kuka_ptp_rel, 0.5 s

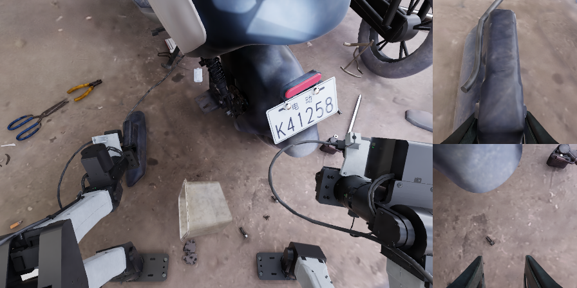R joints -8 47 75 -82 -1 2, 167 -253 277, 58 -7 -81, -16 -99 -3, 32. L joints 15 77 21 25 11 -5, 351 288 88, 87 3 -49, 12 -98 17, 32. Camera 1 -1 710, 51 -1 -86, -1 -100 1

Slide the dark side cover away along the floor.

R: PTP_REL {A1 14.26, A2 -0.28, A3 -0.04, A4 -2.03, A5 5.44, A6 9.57}
R: GRIP(31.2)
L: PTP_REL {A1 13.76, A2 5.50, A3 4.84, A4 -2.17, A5 13.16, A6 7.35}
L: GRIP(10.2)
